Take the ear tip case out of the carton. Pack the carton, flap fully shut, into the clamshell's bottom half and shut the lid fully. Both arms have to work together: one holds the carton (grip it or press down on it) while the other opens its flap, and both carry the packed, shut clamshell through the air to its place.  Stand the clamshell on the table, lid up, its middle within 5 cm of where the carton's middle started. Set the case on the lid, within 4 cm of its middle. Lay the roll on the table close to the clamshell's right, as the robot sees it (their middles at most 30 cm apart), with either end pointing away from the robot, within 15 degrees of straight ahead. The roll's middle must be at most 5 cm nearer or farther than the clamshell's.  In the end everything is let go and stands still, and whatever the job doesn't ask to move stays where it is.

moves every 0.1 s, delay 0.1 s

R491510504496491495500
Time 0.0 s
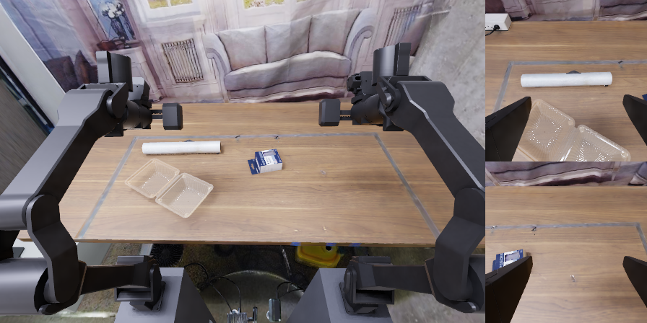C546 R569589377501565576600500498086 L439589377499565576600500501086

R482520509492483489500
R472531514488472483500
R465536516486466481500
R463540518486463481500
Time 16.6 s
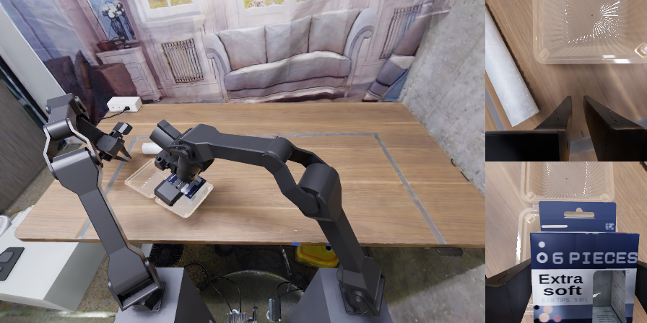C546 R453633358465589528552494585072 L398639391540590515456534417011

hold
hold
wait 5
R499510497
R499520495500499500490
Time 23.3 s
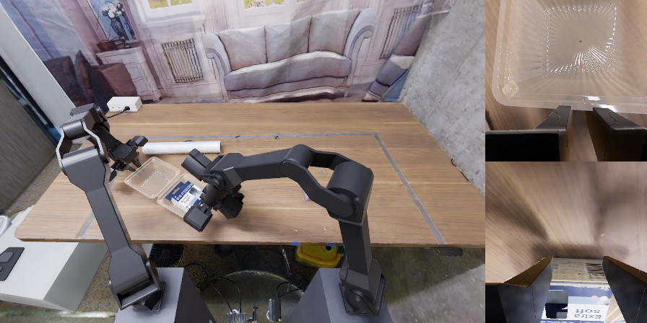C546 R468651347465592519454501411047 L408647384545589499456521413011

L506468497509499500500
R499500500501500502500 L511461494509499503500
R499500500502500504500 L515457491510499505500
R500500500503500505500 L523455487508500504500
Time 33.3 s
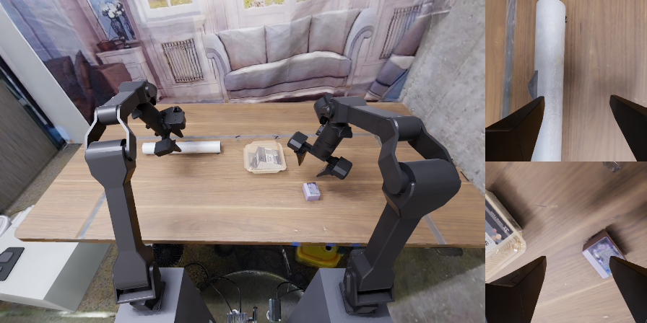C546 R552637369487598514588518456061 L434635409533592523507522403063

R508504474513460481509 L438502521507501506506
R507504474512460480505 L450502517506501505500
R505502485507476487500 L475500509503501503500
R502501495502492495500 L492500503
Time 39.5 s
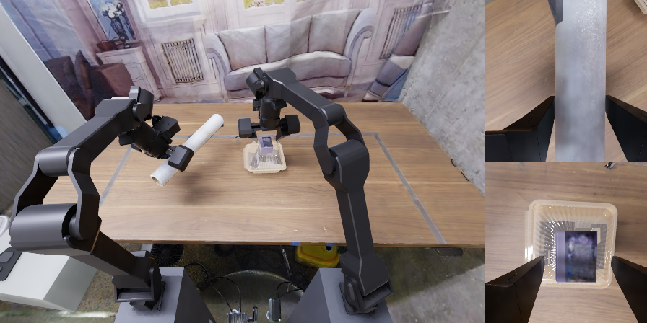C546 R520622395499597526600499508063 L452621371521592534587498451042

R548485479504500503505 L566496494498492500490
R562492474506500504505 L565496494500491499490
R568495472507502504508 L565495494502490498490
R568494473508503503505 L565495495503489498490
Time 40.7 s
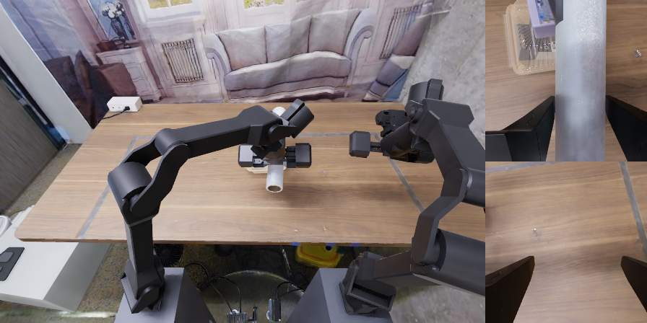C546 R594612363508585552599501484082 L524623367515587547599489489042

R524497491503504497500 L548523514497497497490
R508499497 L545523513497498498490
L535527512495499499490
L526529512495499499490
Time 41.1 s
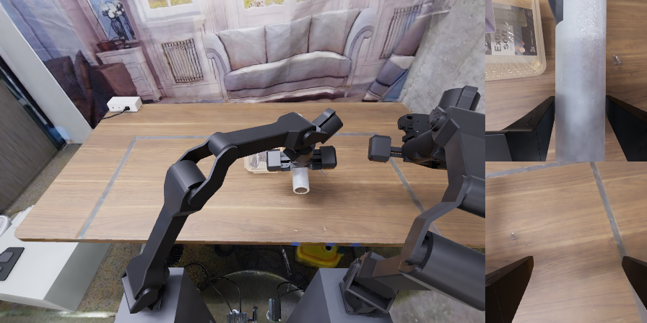C546 R603611359513582555598498479084 L543633372517588544599485492042

L515533510493500500490
L508535509492500501490
L504530507493501500490
L502523505495501500490
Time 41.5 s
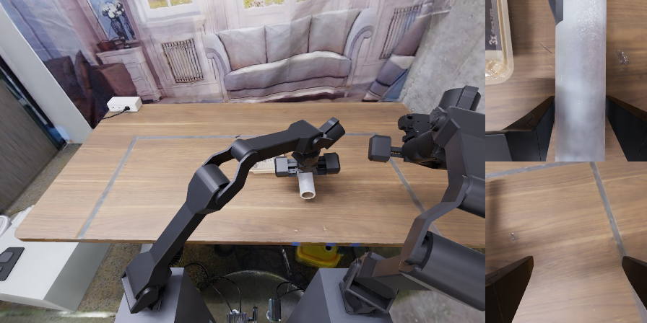C546 R603611359513582555598498479084 L548646375516592535599485495042

L501513503
L501509500
L500505500499500500514
L500502500499500500513
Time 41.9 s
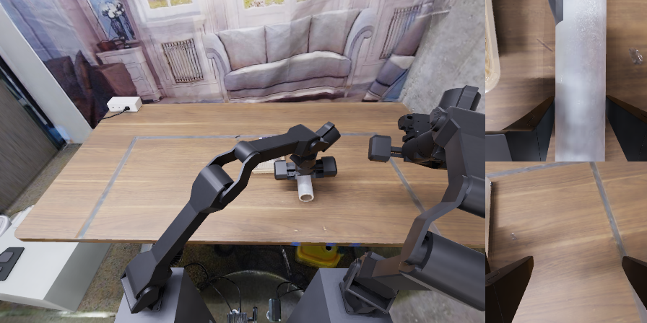C546 R603611359513582555598498479084 L549651377517593532599484495042

L499501500500500500512
L499502500
hold
hold
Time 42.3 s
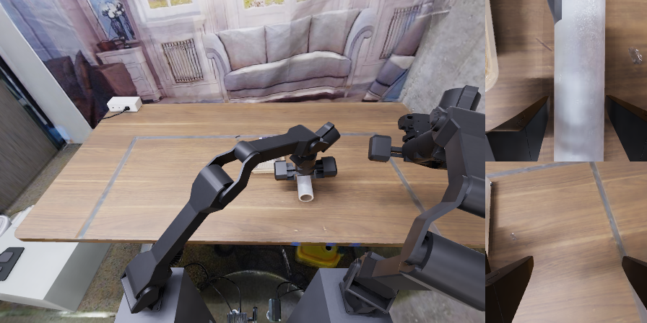C546 R603611359513582555598498479084 L549651377517593532598484495052

hold
hold
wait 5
L497486492500500500505
L495473485500500500505
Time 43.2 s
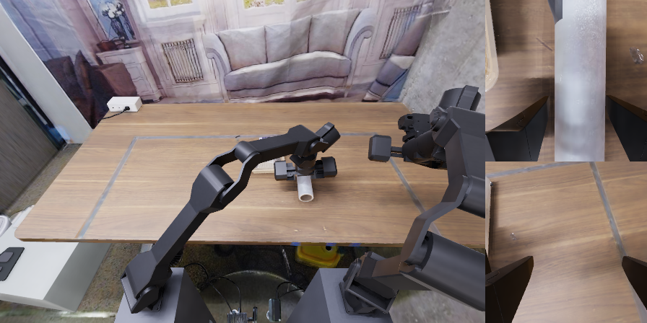C546 R603611359513582555598498479084 L548651376517593532599484495053

L489466480500501500507
L483465480501503500505
L465472481504509500509
L450475483506514499506
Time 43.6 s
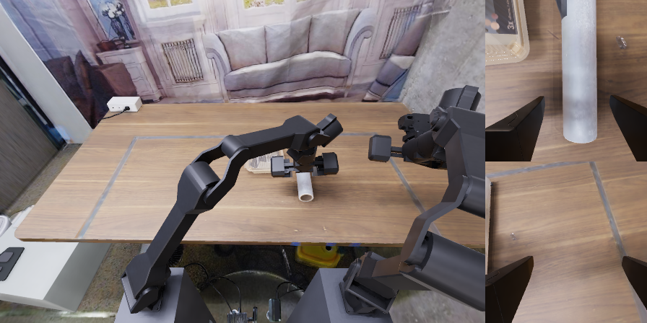C546 R603611359513582555598498479084 L543638369518593532598484491063

L440478483508516499508
L437475483510516500505
L436476481511516501508
L436476481511515501505
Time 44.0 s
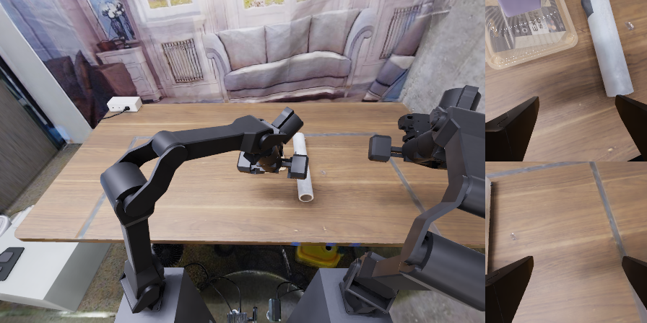C546 R603611359513582555598498479084 L519628362527589538594486468073

L436475482512513502509
L436475482513511502505
L446480484512508503506
L456484488510505503500
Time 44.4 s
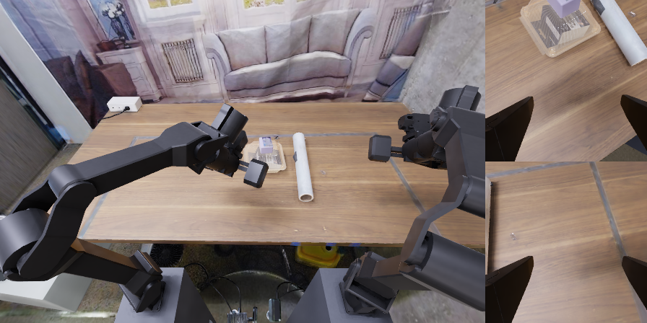C546 R603611359513582555598498479084 L494617356532582547587494450083

L478491493505503502500
L493496498
hold
hold
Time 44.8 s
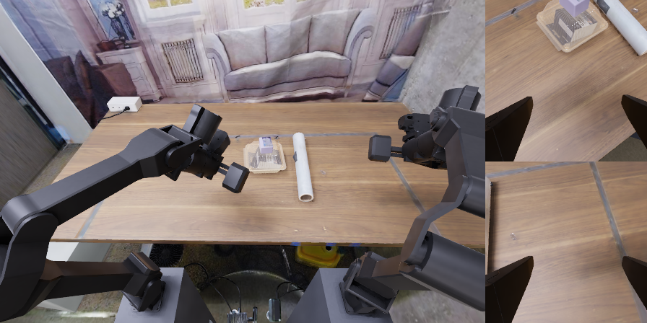C546 R603611359513582555598498479084 L486614354533580551584500446084

hold
hold
hold
hold
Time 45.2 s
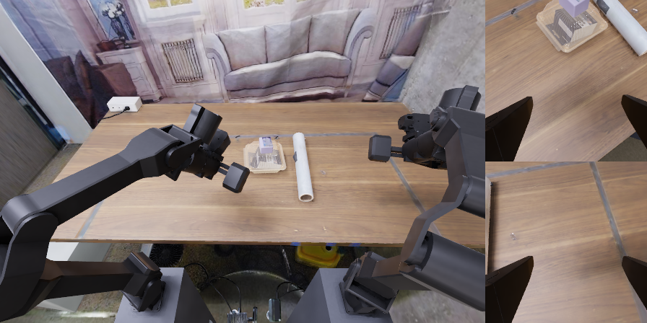C546 R603611359513582555598498479084 L486614354533580551584499446084

hold
hold
hold
hold
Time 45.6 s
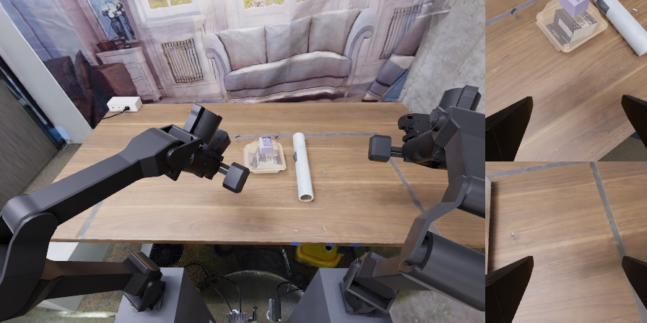C546 R603611359513582555598498479084 L486614354533580551584499446084

hold
hold
hold
hold
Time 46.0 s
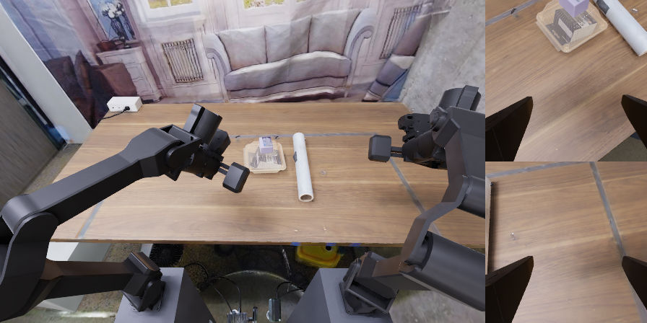C546 R603611359513582555598498479084 L486614354533580551584499446084

done
